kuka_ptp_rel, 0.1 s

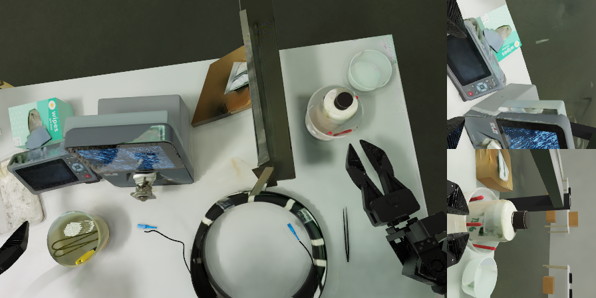R joints 114 -114 -39 -105 -47 -55 -47, 392 -236 118, 91 33 -24, 34 -94 -2, 21. L joints 33 7 61 -139 1 44 -76, 263 454 209, 76 -29 -59, -36 -93 0, 92. Camera 284 -1 840, 14 7 -99, 0 -100 -7

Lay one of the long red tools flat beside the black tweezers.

R: PTP_REL {A1 -0.15, A2 -0.92, A3 -0.45, A4 0.64, A5 -1.46, A6 0.29, A7 0.40}
R: GRIP(20.9)
